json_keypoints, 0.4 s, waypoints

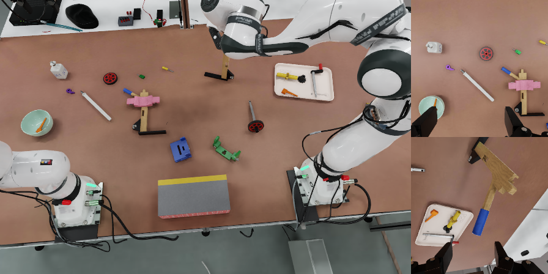R 496 -246 330, 38 -48 -79, 92 31 25, 62. L 526 488 489, 6 0 -100, -6 -100 -1, 89. Camera -264 -18 1050, 42 -2 -91, -8 -100 -1
{"right": {"points": [450.8, -188.1, 424.6, 459.0, -258.7, 319.6, 533.9, -233.0, 339.9]}, "left": {"points": [518.5, 487.5, 608.4, 522.6, 433.6, 488.2, 528.7, 542.4, 489.0]}}

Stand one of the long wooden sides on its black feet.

{"right": {"points": [435.5, -132.4, 350.9, 478.0, -208.2, 258.5, 530.9, -146.4, 268.5]}}
